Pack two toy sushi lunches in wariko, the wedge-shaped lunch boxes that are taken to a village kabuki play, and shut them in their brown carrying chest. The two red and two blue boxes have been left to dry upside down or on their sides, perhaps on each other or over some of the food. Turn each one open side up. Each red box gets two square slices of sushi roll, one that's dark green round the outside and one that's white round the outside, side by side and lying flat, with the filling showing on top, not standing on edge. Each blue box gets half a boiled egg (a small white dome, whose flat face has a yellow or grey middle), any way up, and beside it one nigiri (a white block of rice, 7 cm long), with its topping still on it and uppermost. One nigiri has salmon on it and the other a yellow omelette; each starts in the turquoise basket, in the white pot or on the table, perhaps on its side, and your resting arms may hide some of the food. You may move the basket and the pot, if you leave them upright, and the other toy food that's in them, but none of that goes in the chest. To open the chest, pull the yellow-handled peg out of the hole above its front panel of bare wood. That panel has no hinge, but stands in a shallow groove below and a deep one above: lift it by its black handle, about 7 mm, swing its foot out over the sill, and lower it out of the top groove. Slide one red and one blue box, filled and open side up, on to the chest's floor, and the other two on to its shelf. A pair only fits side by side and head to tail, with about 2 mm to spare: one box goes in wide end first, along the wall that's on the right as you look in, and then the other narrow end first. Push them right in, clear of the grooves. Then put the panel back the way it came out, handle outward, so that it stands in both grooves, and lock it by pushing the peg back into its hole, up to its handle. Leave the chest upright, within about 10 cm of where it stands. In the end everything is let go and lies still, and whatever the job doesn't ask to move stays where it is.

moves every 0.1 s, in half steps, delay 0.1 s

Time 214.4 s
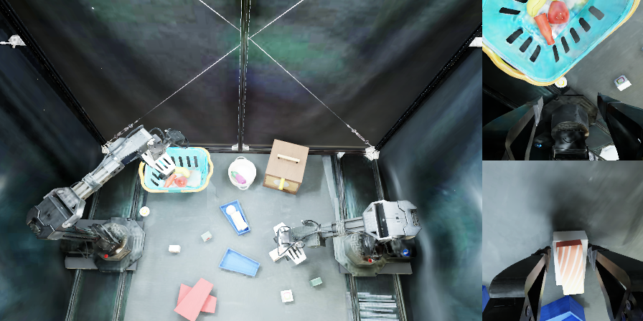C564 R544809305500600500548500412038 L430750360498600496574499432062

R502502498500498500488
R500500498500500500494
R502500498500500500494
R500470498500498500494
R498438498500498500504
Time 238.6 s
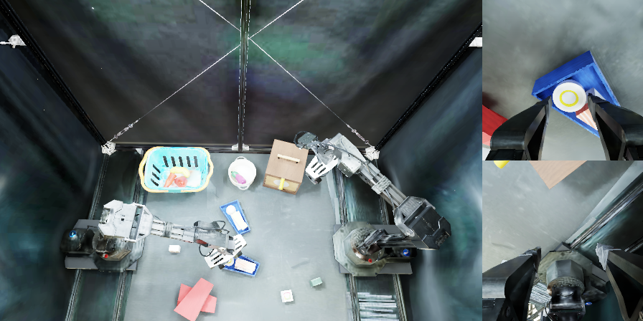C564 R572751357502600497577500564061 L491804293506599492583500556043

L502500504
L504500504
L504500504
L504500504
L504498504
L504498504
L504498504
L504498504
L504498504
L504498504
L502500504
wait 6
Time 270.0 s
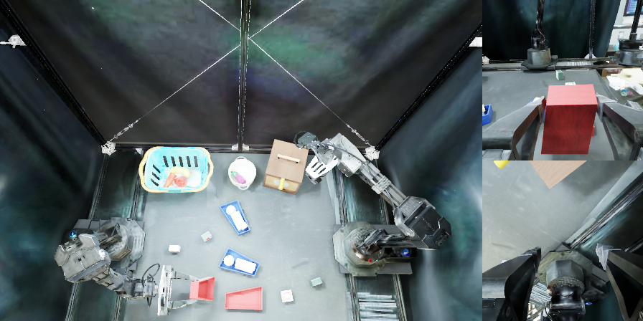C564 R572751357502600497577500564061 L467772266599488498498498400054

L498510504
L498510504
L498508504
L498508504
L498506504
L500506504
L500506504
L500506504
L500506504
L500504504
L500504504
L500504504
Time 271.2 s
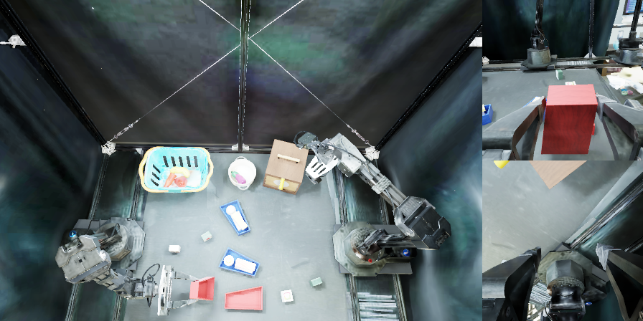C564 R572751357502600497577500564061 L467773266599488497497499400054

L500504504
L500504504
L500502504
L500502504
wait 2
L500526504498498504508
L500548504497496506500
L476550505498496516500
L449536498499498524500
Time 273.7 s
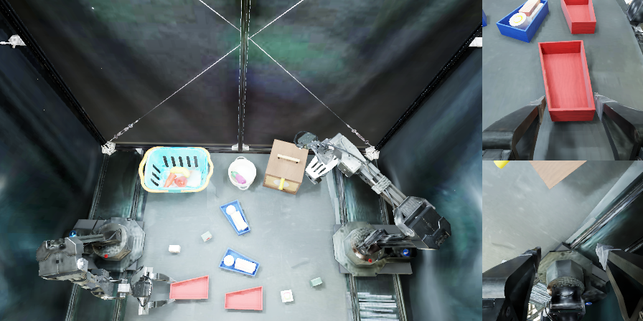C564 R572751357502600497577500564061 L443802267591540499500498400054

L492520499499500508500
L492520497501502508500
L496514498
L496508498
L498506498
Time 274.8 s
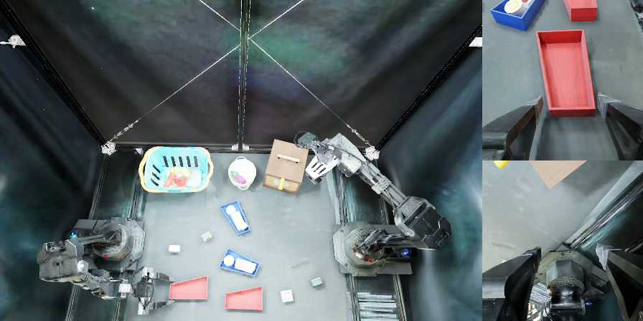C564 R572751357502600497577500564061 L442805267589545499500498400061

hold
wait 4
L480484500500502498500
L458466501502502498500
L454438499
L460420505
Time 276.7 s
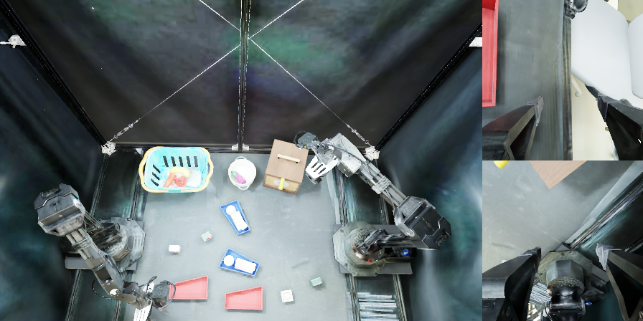C564 R572751357502600497577500564061 L440791241556568453502442418061

L517456494481510524500
L512458521491510527500
L509458545499514530500
L508462588510510535500
L501464611514504539500
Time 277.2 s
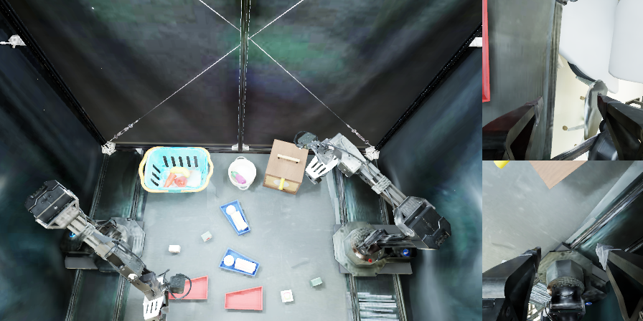C564 R572751357502600497577500564061 L442784245533573441513434426061

L485470631521496542500
L472474642526488547500
L461488631532480551500
L455498618536476552500
L455514584540472552500
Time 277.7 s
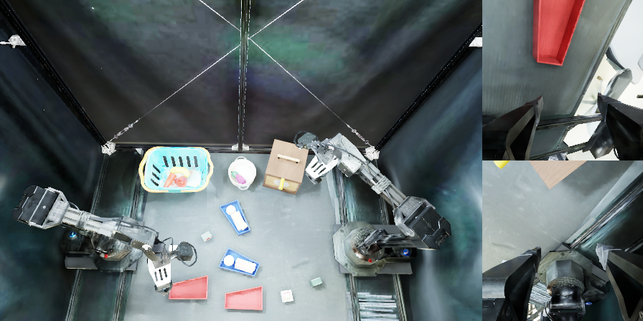C564 R572751357502600497577500564061 L436780273507590456540458419061

L461524563544470549500
L469534544549468543500
L472536533553470538500
L479536531558470530500
L484534532561470523500
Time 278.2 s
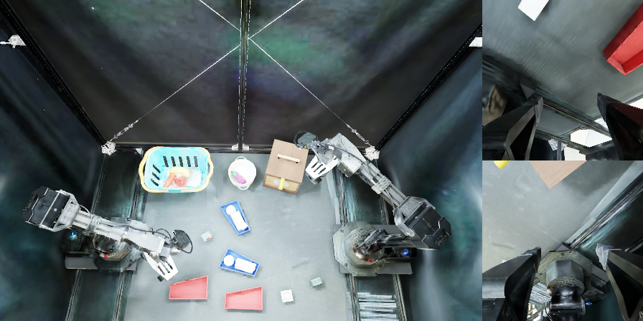C564 R572751357502600497577500564061 L427787285480597488569506428061

L494528533564470513500
L500524534567472504500
L508520533568474494500
L514516535569476488500
L522510532566478478500
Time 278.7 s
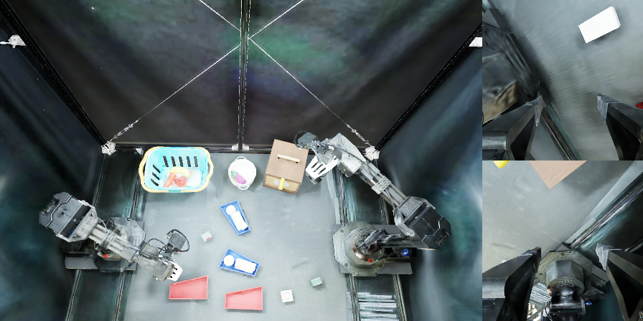C564 R572751357502600497577500564061 L425794292471591530582540459061

L525506529565480472500
L533502522562484465500
L538498518562488459500
L544496511557494451500
L547492507552496448500
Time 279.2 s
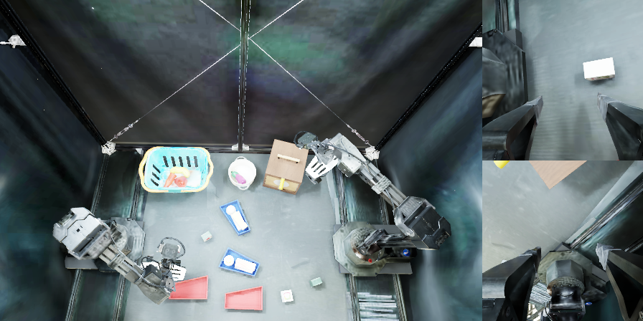C564 R572751357502600497577500564061 L430796297483573566595529491061

L544490499543500451500
L540488495535502456500
L528490497521504471500
L516492498511504487500
L508492499
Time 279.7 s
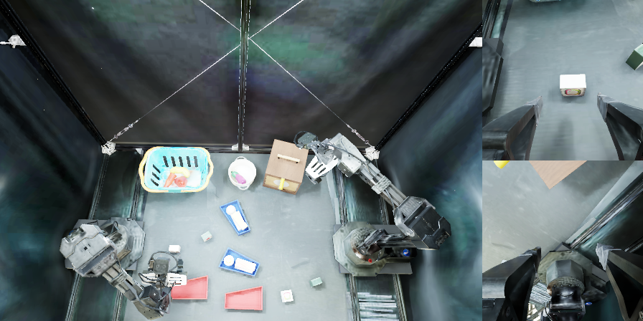C564 R572751357502600497577500564061 L437795297503556583600501496061

L504494500
L504494500
L504492500
L504492500
L504492500
L504492500
L504492500
L504492500
L504492500
L504494498
L502498498
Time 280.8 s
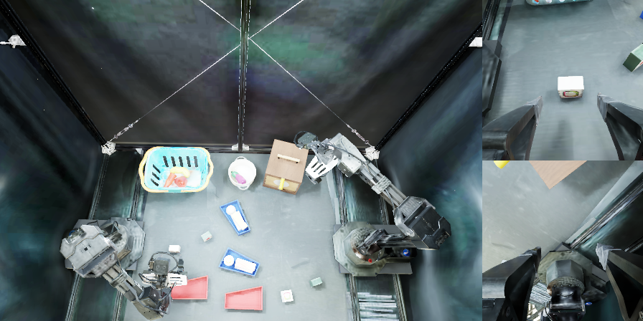C564 R572751357502600497577500564061 L438795297503555584600500496061

hold
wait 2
L501518512
L502534520
L499534522
L497532527
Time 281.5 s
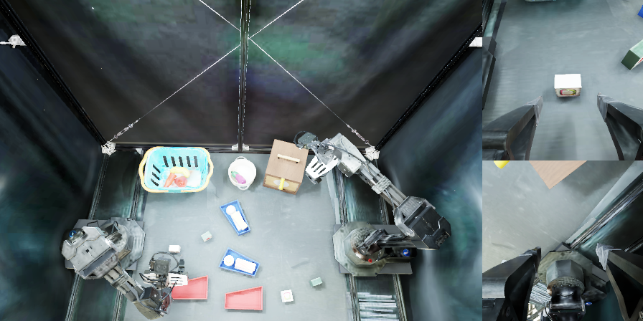C564 R572751357502600497577500564061 L438798298505555583600499495061

L497530527
L497528527
L495522525
L495518523
L494516521
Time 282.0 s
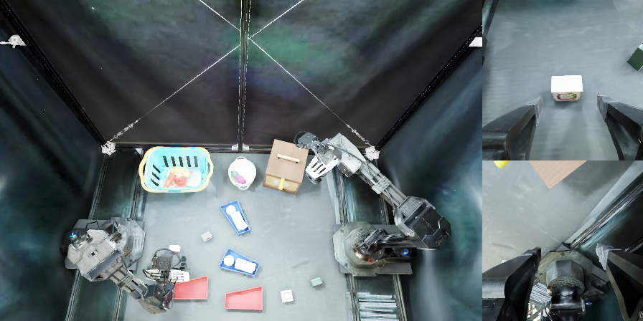C564 R572751357502600497577500564061 L439803301505555583600498495061

L495516523
L495516523
L494514521
L494510517
L493506513
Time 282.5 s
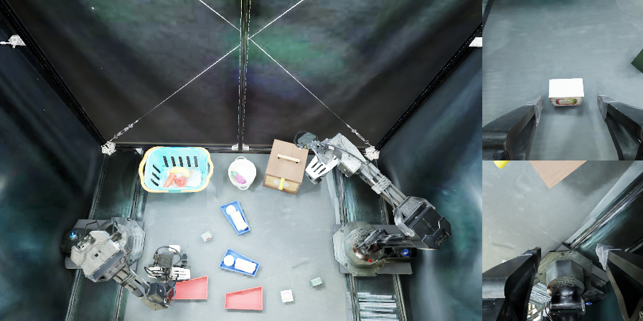C564 R572751357502600497577500564061 L439805303505555583600498495061

L493504511
L493502511
L491502511
L495502509
L495502507
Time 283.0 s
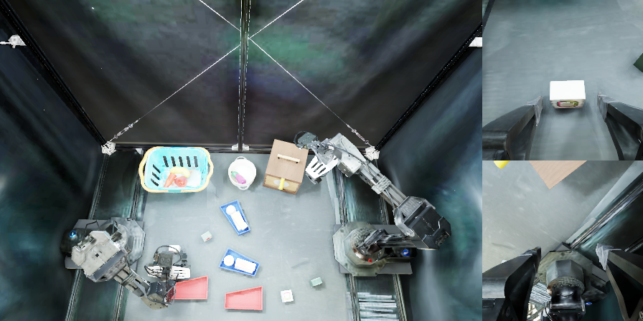C564 R572751357502600497577500564061 L439806304505555583600499495061

L495502507
L495502507
L496502504
L496502504
L496502504
L496502504
L496502504
L496502504
L496500504
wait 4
L500500500498502500494
L500500500498502500494
L502500498500502500488
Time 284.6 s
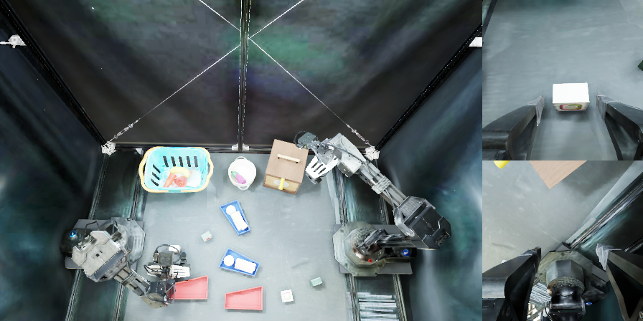C564 R572751357502600497577500564061 L438806305504555584600500495058

L502498498500500498488
L502498498500502498488
L502498498500502500488
L504498498500500500488
L504498498500500500488
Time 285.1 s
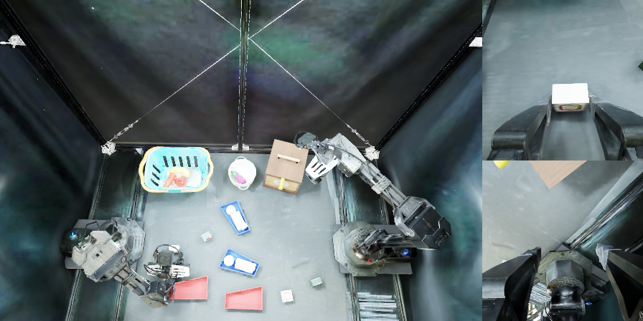C564 R572751357502600497577500564061 L438806305504555584600500495038

L504498496500502500488
L504498496498502500494
L504498496498502500494
L504468496498500500494
L504438496498500500504
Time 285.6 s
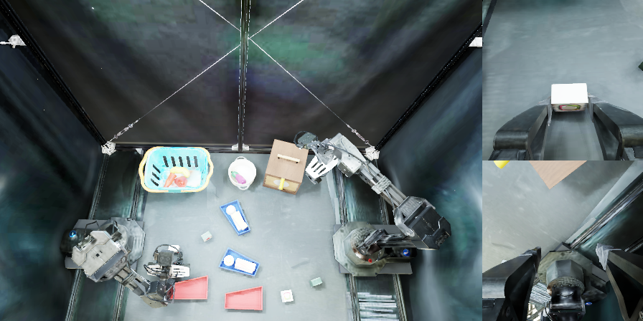C564 R572751357502600497577500564061 L438806305504555584600500495036

L509430475476498499500
L513440456455498497500
L519456439437496495500
L522468431427496496500
L526476427423496497500
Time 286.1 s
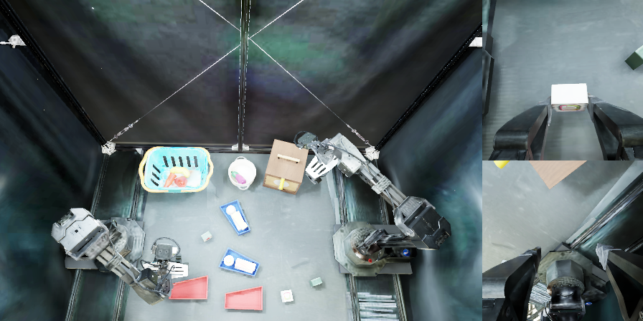C564 R572751357502600497577500564061 L439795299502574567600500497036

L527478422423496495500
L529482420423496495500
L529486420423496495500
L531494422423494495500
L532498424423494495500
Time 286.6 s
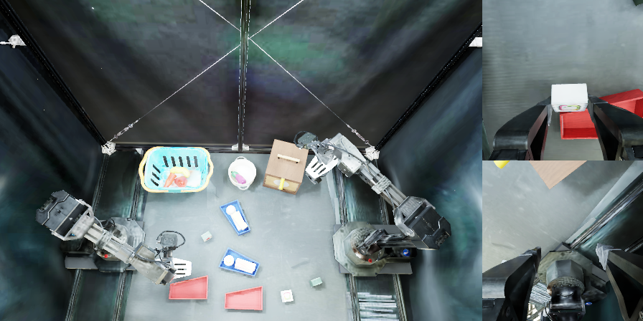C564 R572751357502600497577500564061 L442793284501599516600499500036

L528506424425494496500
L526508427425492496500
L523508435435492497500
L522508447445490498500
L516504466468492500500
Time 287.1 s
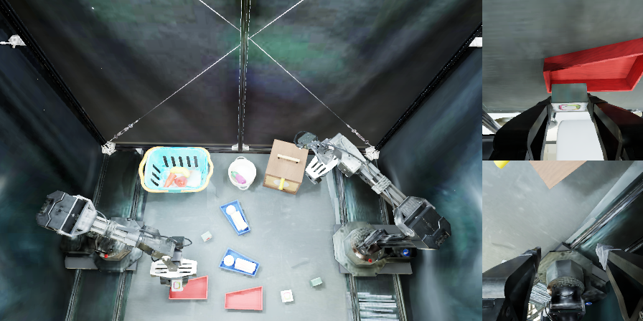C564 R572751357502600497577500564061 L446795270502593464600499503036

L512500483484494500500
L507500491494498499500
L506498495
L506500497
L506500497
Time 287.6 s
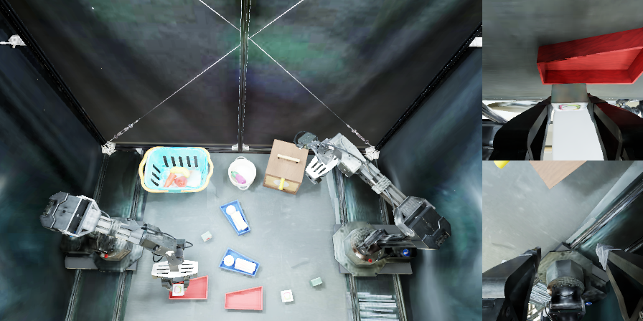C564 R572751357502600497577500564061 L447796267502589455600500505036

L508498497
L508498497
L508498497
L508498497
L508498497
L508498497
L508498497
L504498498
L506498497
L506496497
L504498500
L504498500
L504498500
L506496497
L506514499
L506534501500498500500
L504530502
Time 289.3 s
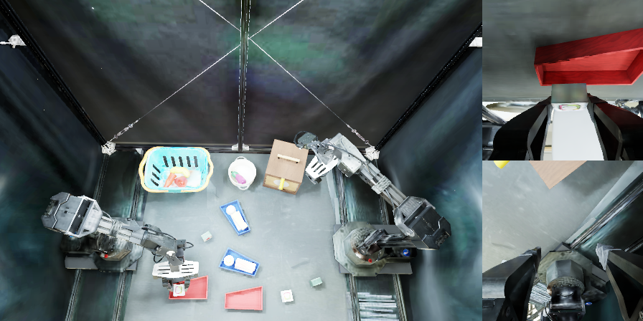C564 R572751357502600497577500564061 L448797267503589454600499505037

L498532502
L498532502
L496526502
L496522502
L494522503
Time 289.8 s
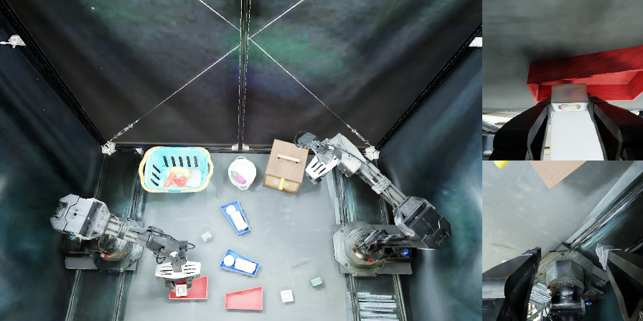C564 R572751357502600497577500564061 L449803267504589454600499506037

L492522501500498504500
L492522501
L492520501
L494514501
L494508501
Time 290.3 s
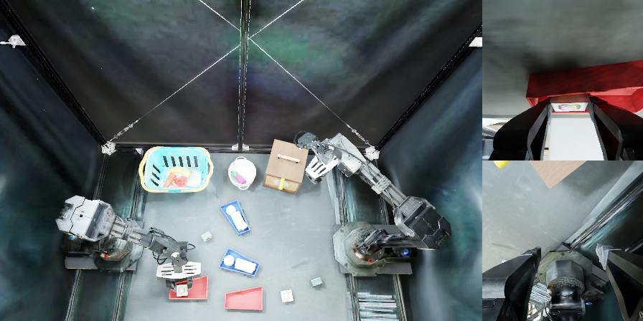C564 R572751357502600497577500564061 L448807267503589455600500507037

L494506501
L496500500
L498494500500500498500
L498494500
L498494500
L498496500
L498496500
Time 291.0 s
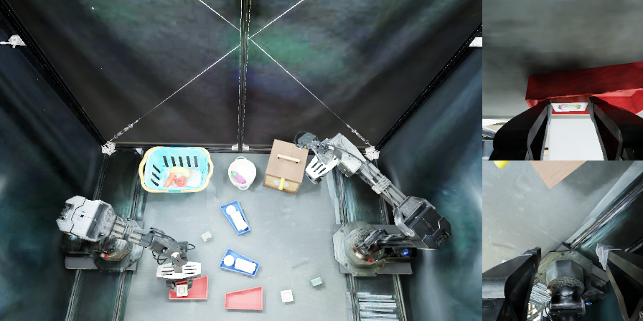C564 R572751357502600497577500564061 L448807267503589454600500507037

L496496500500500500514
L496496500500500500508
L498496500
L498496500
L498496500
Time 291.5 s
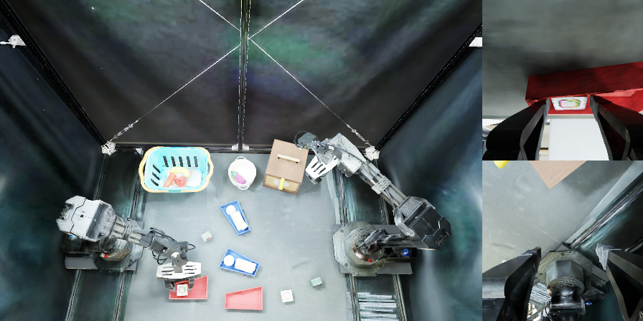C564 R572751357502600497577500564061 L449807267503589454600500507045

L498496500
L498496500
hold
hold
hold
hold
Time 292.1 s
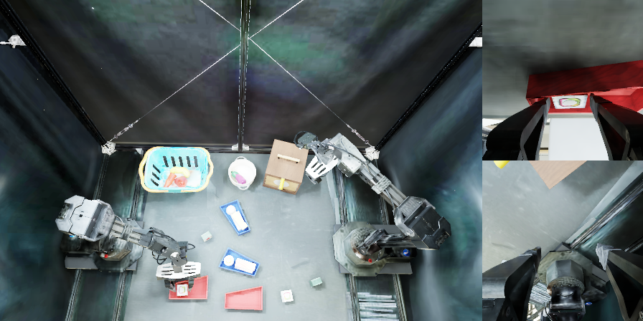C564 R572751357502600497577500564061 L448807267504589455600499507045

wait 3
L500468500
L500438500
L507420505506500499500
L515418512512498501500
L523448526523496503500
L528476537533492508500
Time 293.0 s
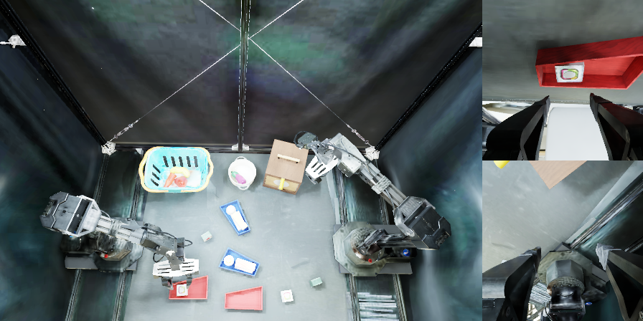C564 R572751357502600497577500564061 L448795269502591459599502511045

L533494545539492510500
L535500546539492510500
L535504546540492512518
L535504546542490511518
L535504546542490511511
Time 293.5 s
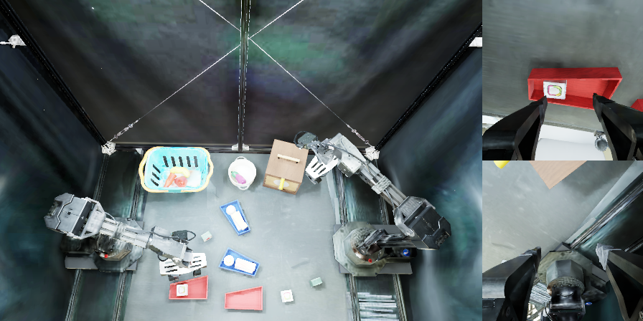C564 R572751357502600497577500564061 L454793279496599486597507521056

L533504545542490511500
L533502546540490512500
L533502546540490512500
L536502548540490514500
L533502546542490513500
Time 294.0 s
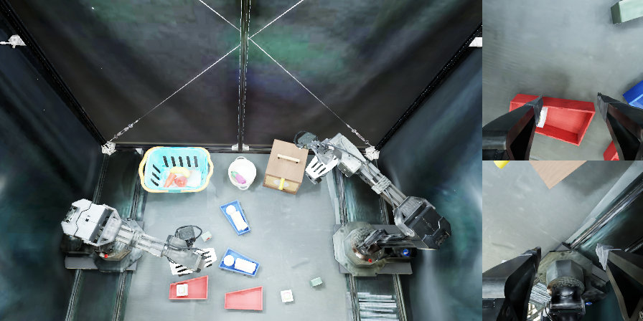C564 R572751357502600497577500564061 L459794290486598515594509533062

L533500546542490513500
L533500546542490511500
L533500546542490511500
L533500546540488512500
L524498530527494507500
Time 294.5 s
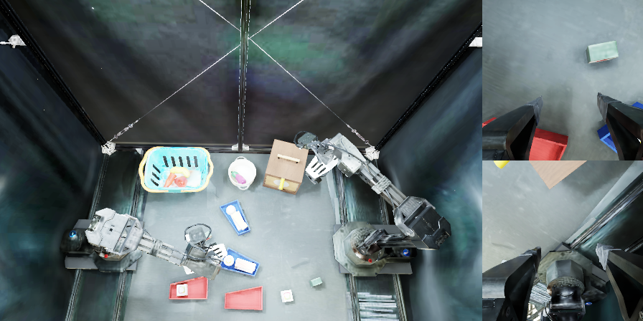C564 R572751357502600497577500564061 L465795300473587542589506545062

L521496528525494507500
L523496528523494507500
L521496528525494507500
L517498522517496504500
L514496520514496502500
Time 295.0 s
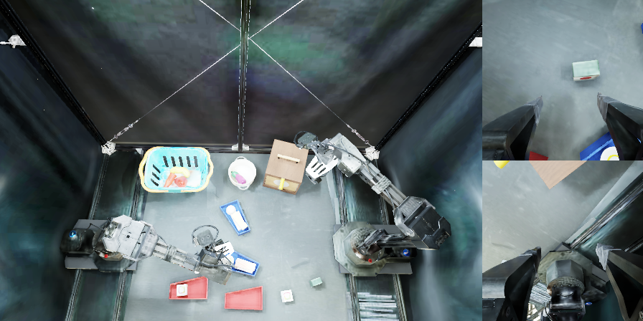C564 R572751357502600497577500564061 L468795305465576555587504550062

L516496518514494502500
L516496520514494502500
L514496520514496502500
L514496520515496504500
L514496517512496503500
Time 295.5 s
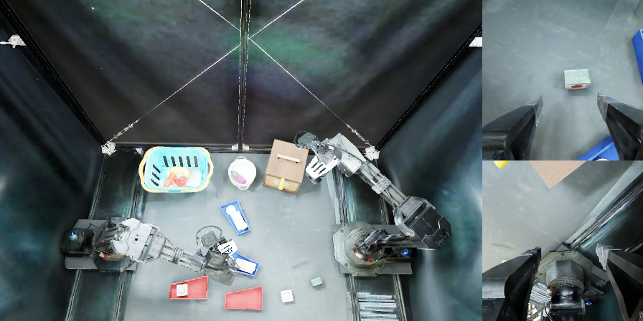C564 R572751357502600497577500564061 L470795308461569561585501552062

L512496513508496501500
L509494509
L507494505
L506494503
L506496503
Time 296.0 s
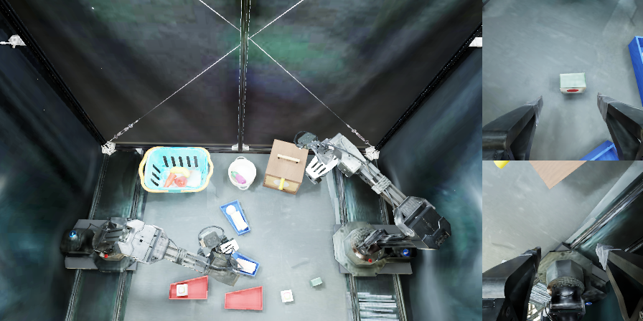C564 R572751357502600497577500564061 L471795310459566563584500554062

L506496503
L506496503
L506494503
L509494505
L506496503
L504496504
L504496504
L504496504
L504496504
L504496504
L502496504
hold
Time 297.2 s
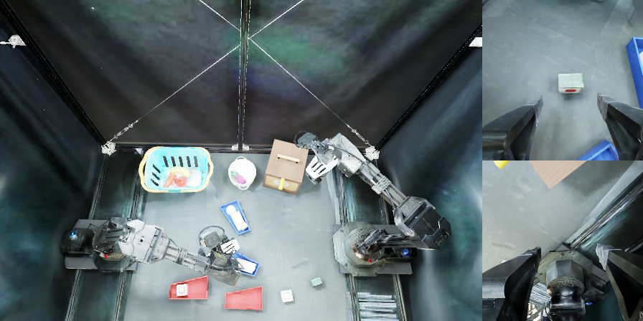C564 R572751357502600497577500564061 L472795310459566564584500554062

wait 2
L495518511
L492532519
L488534519
L486532520
L486530516
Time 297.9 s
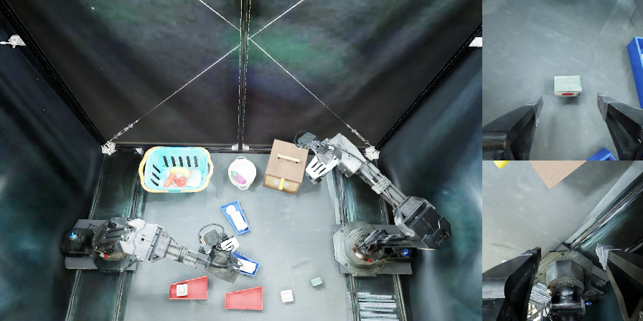C564 R572751357502600497577500564061 L471799312460566563584499554062

L485528514
L487524512
L489520511
L487518512
L489518511
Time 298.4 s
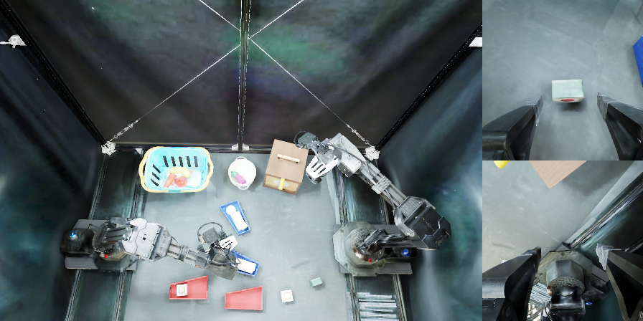C564 R572751357502600497577500564061 L470803315460566563584499554062

L487520510
L489516509
L491512507
L492508503
L492506501
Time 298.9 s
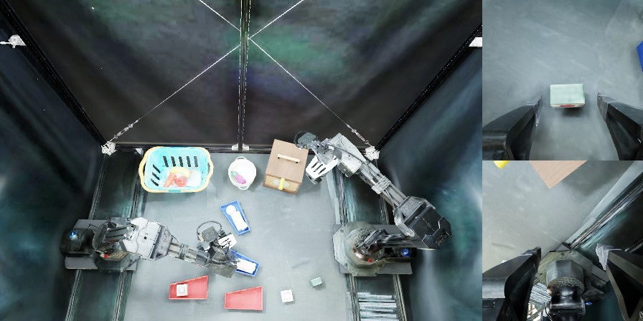C564 R572751357502600497577500564061 L469805316460566563584499554062

L492504501
L494504501
L496504500
L496504500
L494504501
L496502500
L496502500
L496502500
L496502500
L496502500
L496502500
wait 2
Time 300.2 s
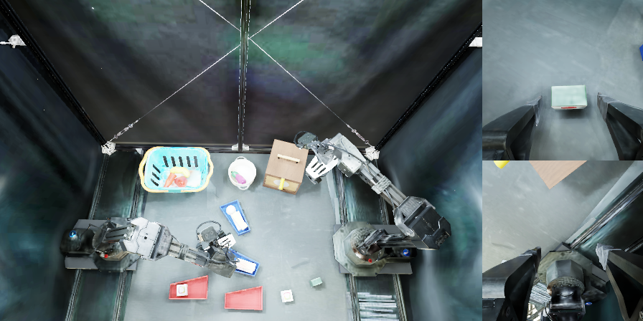C564 R572751357502600497577500564061 L468806317460566564584499554062

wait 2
L500500500498500500494
L500500500500500500494
L500500500500500500488
L500500500500500500488
L500500500500500500488
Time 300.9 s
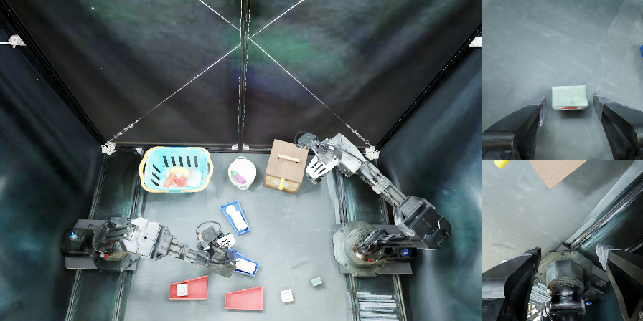C564 R572751357502600497577500564061 L468806317460566563584499554050

L500500500500500500488
L500500500500500500488
L500500500500500500488
L500500500500500500488
L500500500500500500494
